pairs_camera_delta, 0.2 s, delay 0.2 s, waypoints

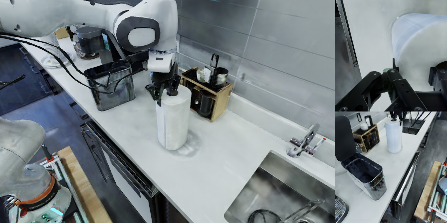R -14 -41 694, 1 73 68, 81 -40 43, 41. Camera 698, 0 -74 -68

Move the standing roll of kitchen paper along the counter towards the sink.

position x=+51 y=+1 z=-36 rotation rx=-0.1 ry=-0.3 rz=+0.4 grip=-40
